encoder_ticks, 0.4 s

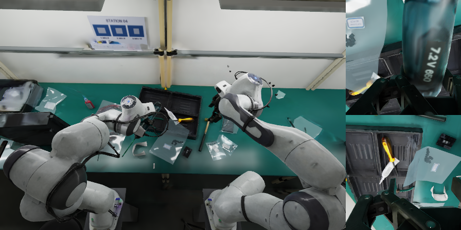R joints 39 -34 -33 -144 1 123 -74, 417 -243 320, 10 33 -94, -99 14 -5, 82. L joints -14 -12 -14 -151 -7 154 4, 428 117 181, 21 -12 -97, 46 89 -1, 52. Camera -99 -24 1189, 50 -2 -87, 0 -100 2
2494,1659,1672,415,2054,3442,1203,82,1894,1916,1893,326,1974,3800,2099,52

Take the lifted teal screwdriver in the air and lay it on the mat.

2625,1798,1591,540,2109,3363,975,82,1798,1916,1901,368,1896,3774,2289,12
